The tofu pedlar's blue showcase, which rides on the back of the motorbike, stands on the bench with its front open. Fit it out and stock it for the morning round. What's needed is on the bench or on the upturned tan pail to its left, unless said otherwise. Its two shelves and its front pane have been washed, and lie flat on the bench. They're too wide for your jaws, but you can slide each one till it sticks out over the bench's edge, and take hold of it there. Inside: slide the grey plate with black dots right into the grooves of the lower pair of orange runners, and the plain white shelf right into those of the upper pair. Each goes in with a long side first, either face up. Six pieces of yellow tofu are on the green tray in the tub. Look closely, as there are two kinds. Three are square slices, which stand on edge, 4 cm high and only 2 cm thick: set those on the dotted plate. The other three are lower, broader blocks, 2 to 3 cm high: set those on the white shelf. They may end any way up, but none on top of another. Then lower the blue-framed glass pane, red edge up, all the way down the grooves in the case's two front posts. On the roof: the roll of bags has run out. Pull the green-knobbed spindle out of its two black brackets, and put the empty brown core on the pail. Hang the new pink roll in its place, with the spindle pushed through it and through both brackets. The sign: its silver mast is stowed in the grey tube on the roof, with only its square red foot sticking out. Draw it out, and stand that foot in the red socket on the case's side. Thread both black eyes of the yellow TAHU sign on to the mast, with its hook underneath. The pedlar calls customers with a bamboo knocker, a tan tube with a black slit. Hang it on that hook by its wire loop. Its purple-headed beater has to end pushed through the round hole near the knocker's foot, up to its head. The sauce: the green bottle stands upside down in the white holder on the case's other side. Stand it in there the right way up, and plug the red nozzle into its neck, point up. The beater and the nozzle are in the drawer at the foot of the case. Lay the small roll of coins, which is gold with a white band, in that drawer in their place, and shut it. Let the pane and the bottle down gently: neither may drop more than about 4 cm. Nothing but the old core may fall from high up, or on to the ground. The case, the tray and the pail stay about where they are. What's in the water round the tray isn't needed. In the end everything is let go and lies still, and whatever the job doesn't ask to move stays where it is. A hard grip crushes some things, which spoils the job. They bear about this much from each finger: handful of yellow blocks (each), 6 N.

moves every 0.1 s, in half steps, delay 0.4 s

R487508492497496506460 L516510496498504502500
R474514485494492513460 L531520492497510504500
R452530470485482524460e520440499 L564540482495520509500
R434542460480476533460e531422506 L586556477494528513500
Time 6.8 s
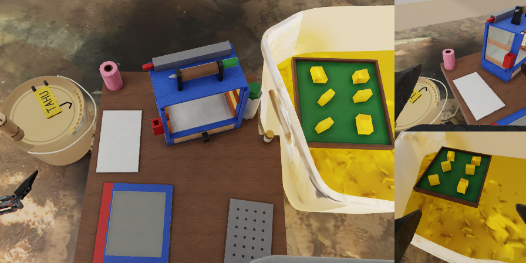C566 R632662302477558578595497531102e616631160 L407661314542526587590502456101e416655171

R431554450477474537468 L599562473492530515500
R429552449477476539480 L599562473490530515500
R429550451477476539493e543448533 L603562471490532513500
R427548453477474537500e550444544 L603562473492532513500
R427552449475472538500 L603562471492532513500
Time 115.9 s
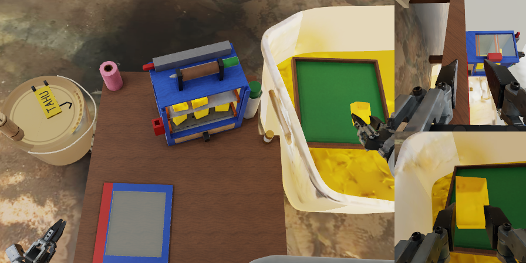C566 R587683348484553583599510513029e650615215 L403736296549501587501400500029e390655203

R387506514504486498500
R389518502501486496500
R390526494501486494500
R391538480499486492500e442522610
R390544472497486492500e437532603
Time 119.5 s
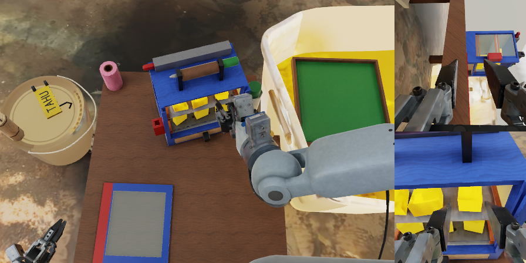C566 R511691361472550582595500533040e610609303 L403736296549501587501400500029e390655203

R453564413493456489532
R452568411490456487521
R453568413490456487511e482514514
R453568415492456487500e476520517
R453570417493456489500
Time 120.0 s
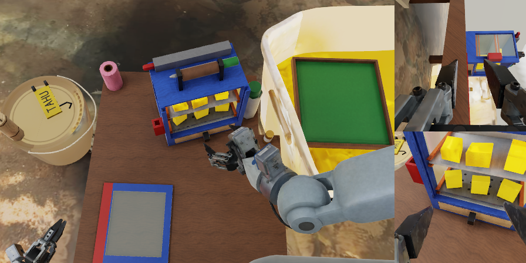C566 R504697337449556566578497563085e616605298 L403736296549501587501400500029e390655203

R451568416491456489500
R453568417492456487500
R451566420493456489500
R454566421493458489500
R464556436495466489500
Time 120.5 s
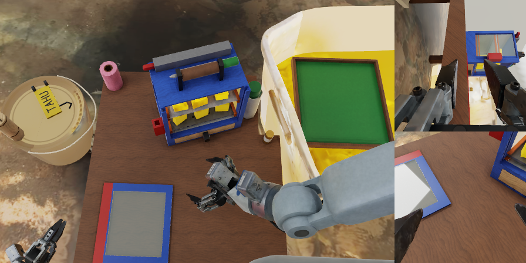C566 R490713314434566537546496589100e609608303 L403736296549501587501400500029e390655203

R469546446495472491500e460530515
R480530466497480494500e483530506
R483518480498490498500
R493508493
R497504494
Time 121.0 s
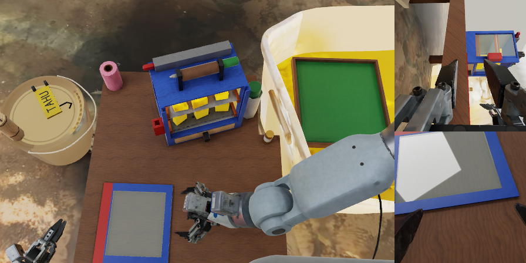C566 R479728295433574508511500599100e594611311 L403736296549501587501400500029e390655203

hold
hold
hold
hold
R500518500
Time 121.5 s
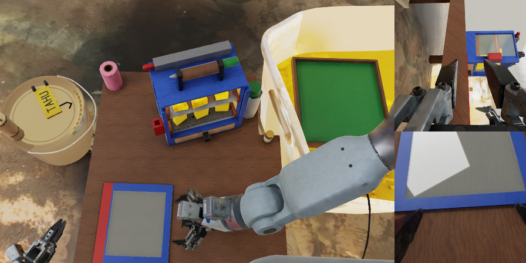C566 R477732291434575502505501600100e591615311 L403736296549501587501400500029e390655203

R500534500
R504542499
R504542499
R494528501
R486516502
R471504508501498504500e490520499
R459502511501496506500e488524500
R451502514499494508500
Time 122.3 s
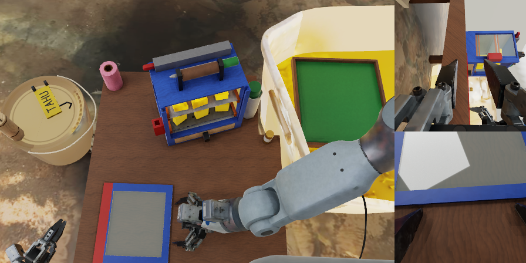C566 R476739290434575502504501600100e589620312 L403736296549501587501400500029e390655203

R449500515499494508500
R450502517501496508500
R449502515501496510500
R449500515499494510500
R450500517499494508500
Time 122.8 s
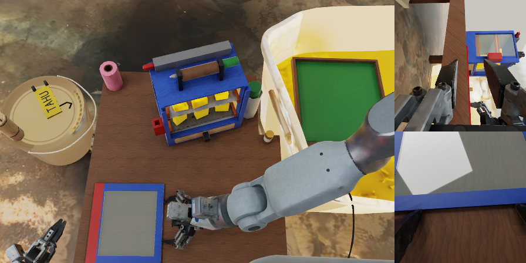C566 R467740292430572500501501600101e585625312 L403736296549501587501400500029e390655203

R460502515501496506500
R471502510501498506500e490520497
R487502506e499514496
R496500502
hold
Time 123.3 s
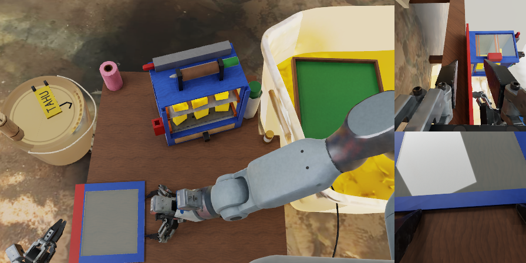C566 R455740295425566496496501600102e579629313 L403736296549501587501400500029e390655203

hold
R506484501 L511500507500502500493
R510468501 L522500513500502500493
R527446503 L533498520500502500494
R541436505 L535496524
R564436512 L529496519e510508487
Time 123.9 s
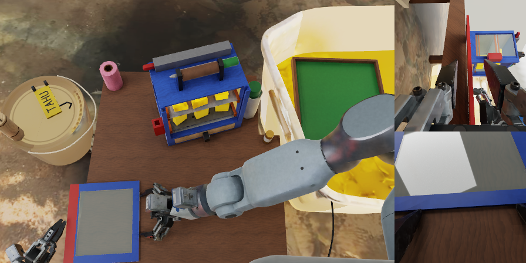C566 R453739296424565496495501600102e578630312 L404737296549501587501400500028e390655203

R578440514 L520498512e512510484
R587446517 L509498505500498500478
R587450515 L504498501500500500478
R572456513e573454469 L502498498500500500486
R562464510
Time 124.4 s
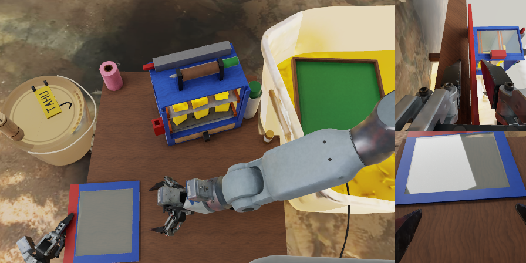C566 R463727298424565496495501600102e589619311 L410737300551501586502400501022e391656202

R539476505
R525484503 Le509508493
R512492500 Le509508493
R506498499
hold
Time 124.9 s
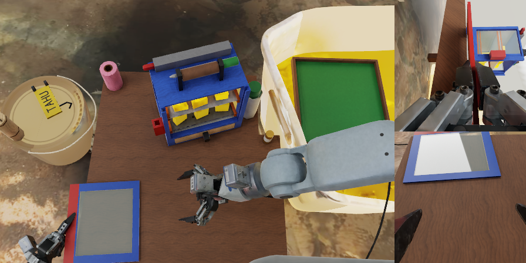C566 R481716302424565496495501600102e606608305 L411736301550501586501400500004e392656201

hold
hold
hold
hold
hold
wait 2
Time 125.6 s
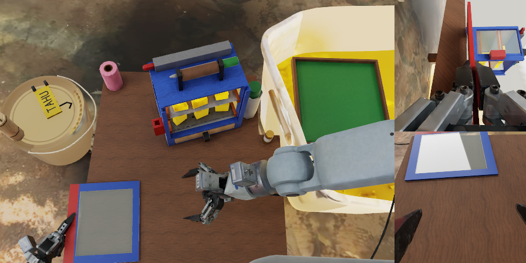C566 R483715302424565496495501600102e608606304 L411736301550501586502400500004e392656200

R517492506500504502460 L510486501
R532484510501506504460 L520472499
R565470518501514508460 L527444509507506505496
R585458521501518510471 L529420519513510508496
R600456524499520510483 L519394542523516519496e474448499
R600452524500518512492e601488392 L515386553528522529496e469446510
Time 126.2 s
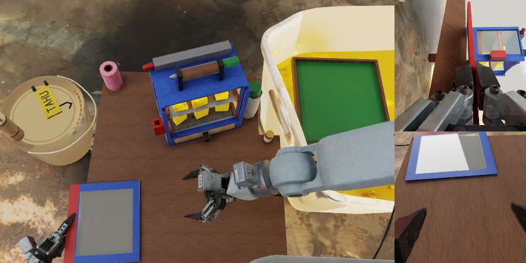C566 R485714303423564497497500600083e612605301 L412736300550502587502400502004e392654199

R602454527502520512500e597496379 L508380562533524534496
R601454530502522512500 L512382561531526534496
R598452528500520514500 L525390553528526531496
R600452528500520514500 L537394550528524529496e478452519
R597454534503518510500 L552400546526522527496e489462505
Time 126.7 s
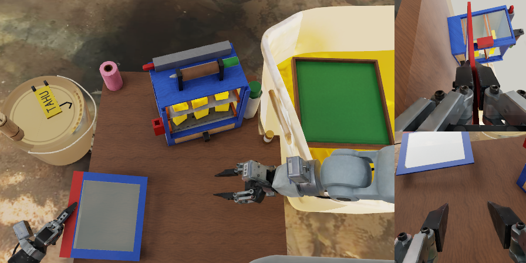C566 R507703309418556510512500599046e633601281 L417717306560502580520403488004e386642198

R594454538503518510500 L560400545526522527496
R583456548505514507500 L580404540523522523496
R575460553505510505500 L589408535523522521496
R562460561508504501500 L599412530521522522496
R555462568510500499500 L601414531521520522496
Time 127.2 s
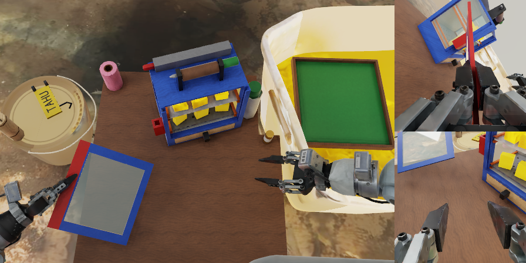C566 R531691315415547523527502596046e649601251 L424696317574507566541417462004e379629204

R540462578510494497500 L605412529521520520496
R531466583511492495500 L606414527521522520496
R518468590515486490500e481476575 L606414527521522520496
R508474592515482488500e473476588 L604412527521522522496
R493474604514478486500 L604412527521522522496
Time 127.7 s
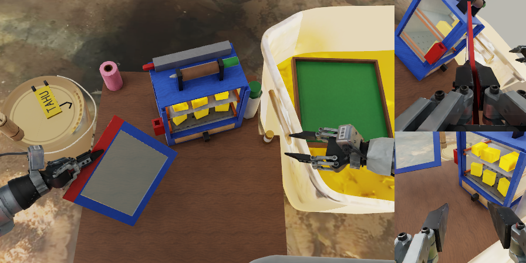C566 R546682328414543529531498595046e651603241 L445679325582516555551435443004e377624207

R488478608516474484500 L604412527521522522496
R480478615518472482500 L602414527521522522496
R479480618518472480500 L601416530521524522496
R475478616520472479500 L597418536521524524496
R476478616520472481500 L592422541521526525496
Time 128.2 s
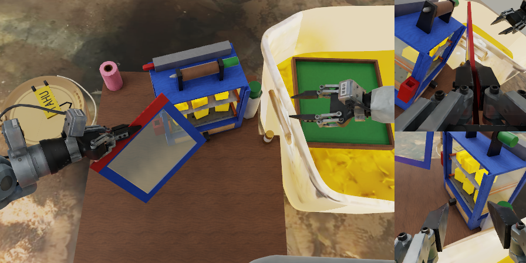C566 R547675349414548519514485598046e643596262 L468663333586527544552455427004e374620218

R482482599514476486500e420522587 L589424549521526525496
R487484586513482488500e428530570 L584426560521526525496
R491490560509490493500 L579428563521526525496
R491492539505494495500 L575432563521524525496
R498496518 L549454554516516518496
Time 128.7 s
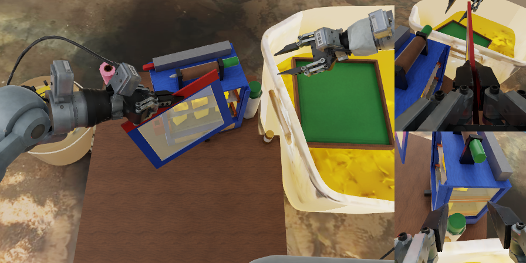C566 R541670374420560504483470594046e624592290 L491647341586540532543478412004e374608245

R499496508 L530474545511510511496
R500498502 L508496533504504503496
L503504520
L499502508e507490505
Re506508497 L504496501e506488503
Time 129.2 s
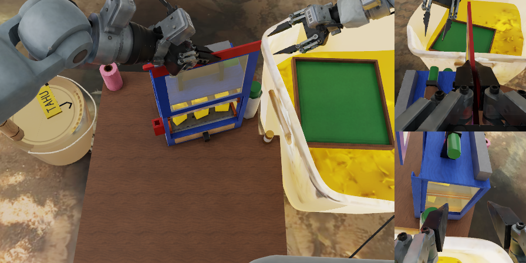C566 R540669385423564501474467591046e613596299 L507636355581554524528499404004e384589272

Re506508497 L508488497
L506486497
L506486497
L506486497
L506490497
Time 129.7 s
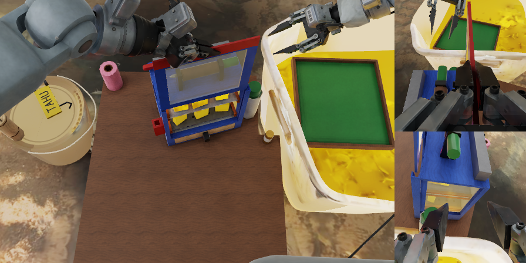C566 R539668385423564501474467591046e613596299 L507638359580555523528500404004e386587275

L504494499
L502496500
hold
hold
hold
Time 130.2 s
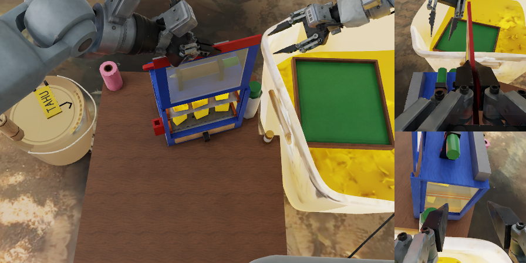C566 R539668385423564501474467591046e613597299 L507637359581554523527501404004e386587275

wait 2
L500504502
L500510502
L498514502
L498518500
L498518500
L498520500
L500520498
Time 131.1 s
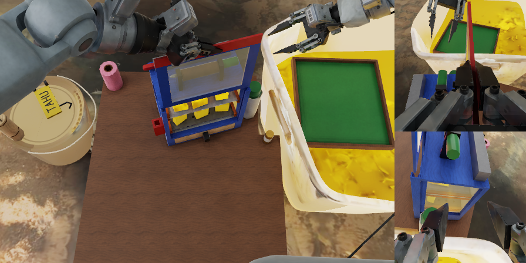C566 R539668385423564501474467591046e613597299 L508637359581554523527501404004e387587275

L500518498
L500512498
L498510498
L500508498
L500508498
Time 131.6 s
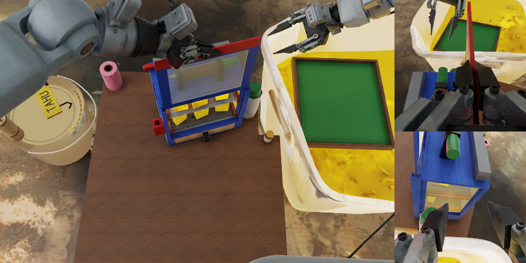C566 R539668385423564501474467591046e613597299 L508639359581554523527501404004e387587276

L500508498
L500508498
L498506498
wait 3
L500512500
L500524500
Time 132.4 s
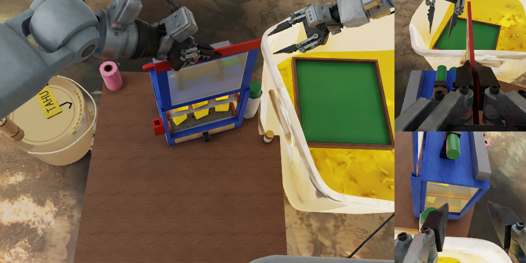C566 R539668385423564501474467591046e613597299 L508641359581554523527501404004e387588276

L500548500
L500564498
L498578498
L500580498
L500580498
L500580498
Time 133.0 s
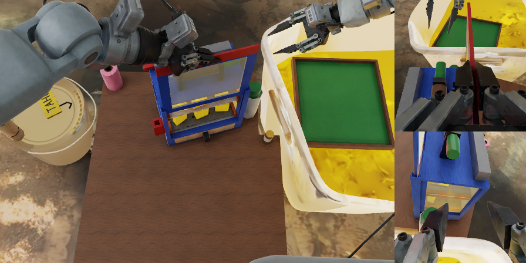C566 R539668385423564501474467591046e613597299 L508647359581554523527501404004e387589277

L498580500
L500582500
L500572500
L500562498
L500542500
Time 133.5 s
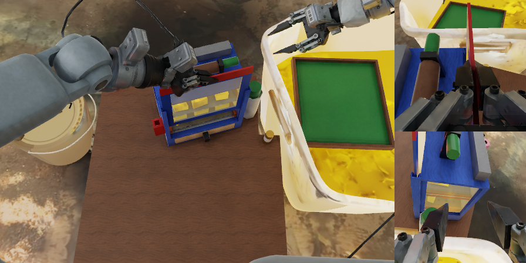C566 R539668385423564501474467591046e613597299 L508666359581554523527501404004e388594280

L500528500
L500512500
L500506500
hold
hold
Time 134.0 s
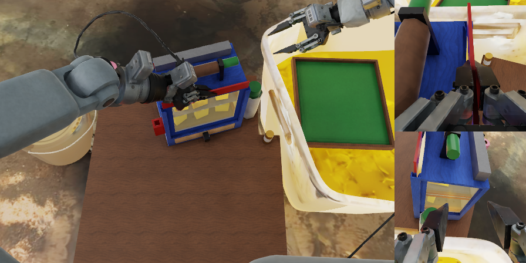C566 R539668385423564501474467591046e613597299 L507680359581554523527501404004e390598285

R485496492 L500502500500500502514
R470494484 L500502500500500502507
R446488471 L500502500500500500505
R435486462
R432486460 L496488497
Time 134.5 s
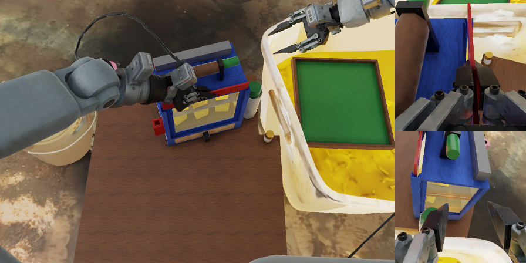C566 R539668385423564501474467591046e614596299 L507681359581554523527501404004e390598285

R439488461 L489472495
R456492471 L478444501500500502500
R471494479 L468424504501498504500
R487498492 L453432524498498512500
R496500497 L443450540497500521500
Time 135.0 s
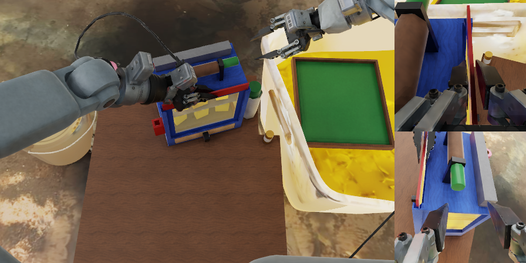C566 R526666379423564502475467591046e615592297 L507680359581554523527501404011e390598284

Re506506497 L444468550497500523539
L450478547497500521539
L462490533498500514529
L475492523499498508510
L487498510
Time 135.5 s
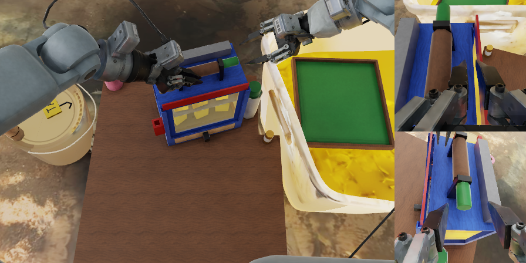C566 R521665375423564501474467591046e615590296 L497667362574563521526501404015e388592280

L495498505
hold
hold
hold
hold
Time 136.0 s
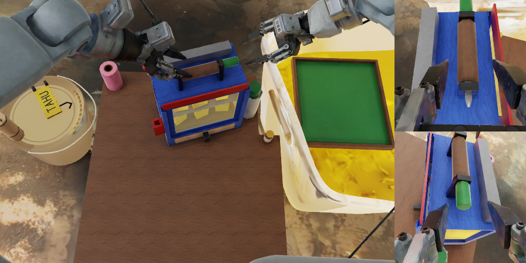C566 R521665375423564501474467591046e615590296 L490665368568570520526501404048e391587282

R490512499500500500489 L508512503500500500493
R478524501500500500489 L517526506500500500493
R466536498500500500492 L527540505500500500494
R462540499 L529544506
R469534498 L525534505
R480526499 L519524504
R492512501500500500464 L508512503500500500460
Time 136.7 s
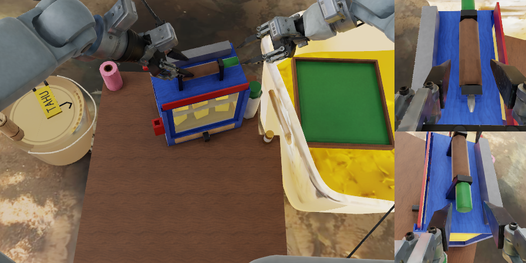C566 R519667376423564502474466591037e614591297 L492668369568570520527502404043e392588284

R496506501500500500464 L504504499500500500460
R500502502502500500475 L500500500500500500469
R500502502502500500479 L500500500500500500474
R500500502500502500479 L502500500500500498474
R500500502500502500479 L502500500500500498474
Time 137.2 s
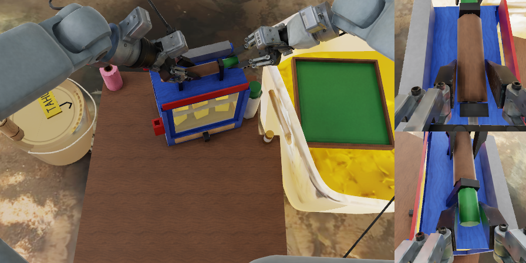C566 R513673375423564501474467591023e611594300 L497674370568571520526502404028e395589288

hold
hold
hold
hold
R515500506
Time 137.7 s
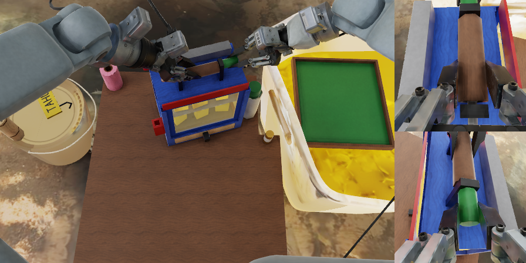C566 R513673375423564502474466590021e612594300 L497674370568571520526502404026e395589288

R530500510
R550500516
R559500517
R563500518
R561500518
R561500518
R561500518
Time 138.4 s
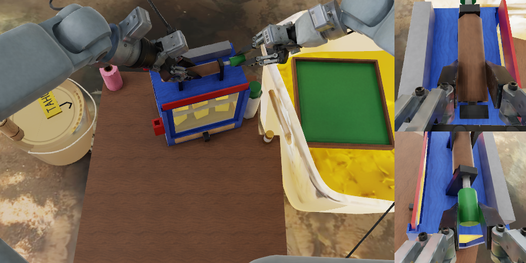C566 R519673377423564502474466590021e613594299 L497674370568570520526501404026e395589288

R561498518
R561498516
R559498517e510526499
R557496517e508528499
R540496513
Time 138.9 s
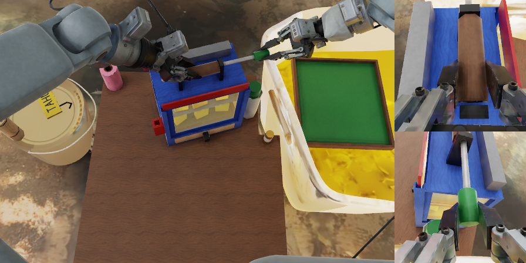C566 R534674381423564502474466591021e616597298 L497674370568570520526501404026e395589288

R528496511
R511496505
hold
R496498499
R498498496
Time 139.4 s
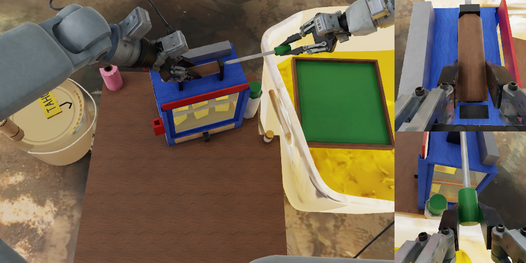C566 R546674384423564502475466591021e617601297 L497674370568570520526501404026e395589288

R498496496
R498496498
hold
hold
hold
L500484500
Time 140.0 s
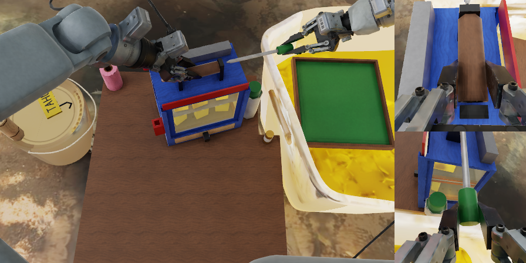C566 R547674385423564502475466591021e617602298 L497674370568570520526501404026e395589288

L500466500
L496446499
L495436493502502502490
L467450466503504506490
L438466443503504508490
L428482425501504508490
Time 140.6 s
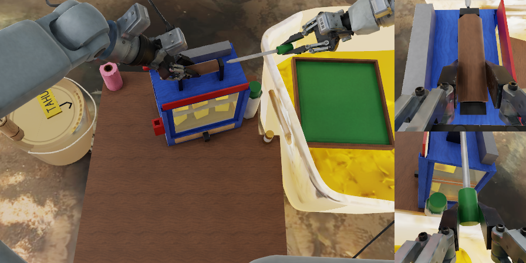C566 R547673385423564502474466591021e617602298 L496670370568571519527501404026e394588286

L429482418503506508490
L427482419503508508490
L427484421503506508490
L427490431503502506490
L428494439502498504490
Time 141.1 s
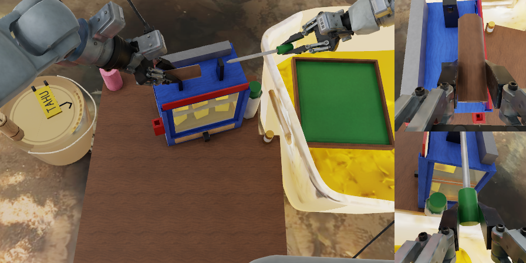C566 R547673385423564502474466591021e617602298 L483662358564574518523504403026e385588272

L423502453502494502490
L423506463502490500490
L421516478502484500490
L420522486502482498490
L417528498503478496490
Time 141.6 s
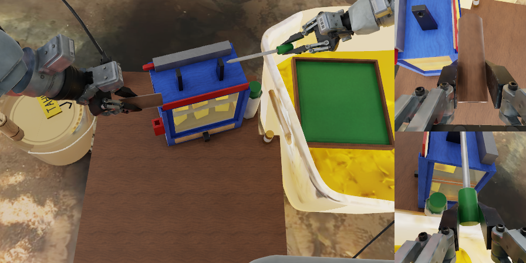C566 R547673385423564502474466591021e617602298 L462661341559578519522507403026e375601249

L413534511503472494490
L410544522501468492490
L407552526499466492490
L403556531501464494490
L403554531501464494490
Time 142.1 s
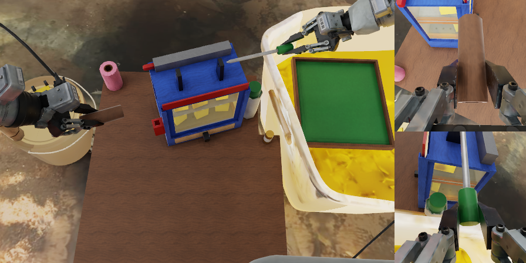C566 R547673385423564502474466591021e617602298 L441667337556577529537508407026e373622231

L405556528501464492490e506510471
L405558528499464492490e503502477
L406564524497468494490
L413566527499470494490
L427574529501476494490
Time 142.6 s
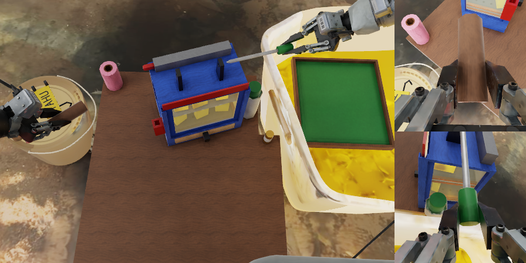C566 R547673385423564502474466591021e617602298 L418680344549573547563506423026e376634221

L440580532501480496490
L456592532500488498490e489476538
L468596532498494498490e483464555
L472608530
L474612530
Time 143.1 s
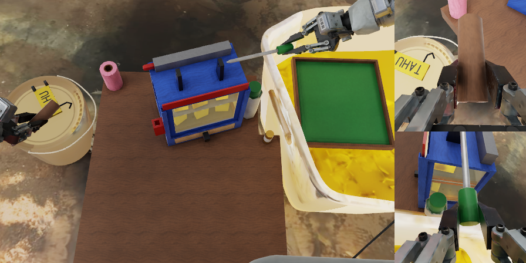C566 R547673385423564502474466591021e617602298 L397696352540571558581502442026e377635220

L478610531
L483606538
L487598542
L483588540
L485558526
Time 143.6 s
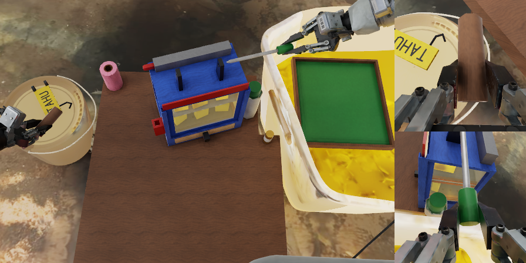C566 R547673385423564502474466591021e617602298 L390722360538571559583501445026e376635233

L490532513
L493506509
L499500504
hold
hold
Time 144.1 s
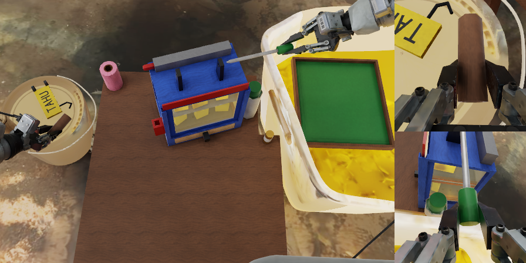C566 R547673385423564502474466591021e617602298 L388744366538571559584500445026e384654243

L500498502502500502516
L500498502502500502516
L500498500500500500514
L498498502500500500505
L498498502
hold
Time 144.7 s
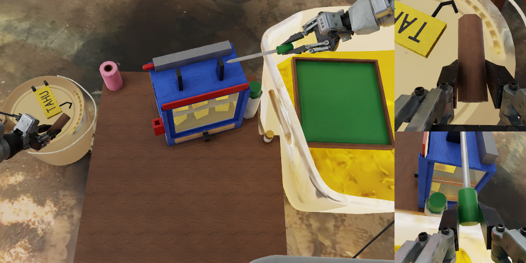C566 R547673385423564502474466591021e617602298 L387744367538571560584501445031e384654244

hold
L500482500
L502464500
L513430508496500497500
L528412513491500493500
L551406534484500482538
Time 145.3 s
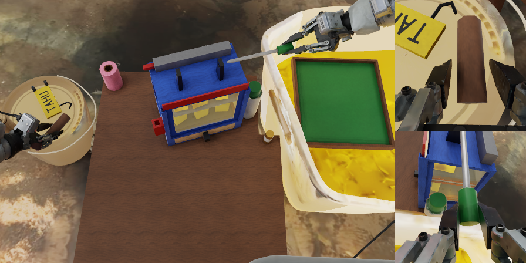C566 R547673385423564502474466591021e617602298 L387744367538571560584501445041e384654244

L567414552474500473538
L573422563472498471528
L569426566475496475510
L566440562486494484500
L564454558495492493500
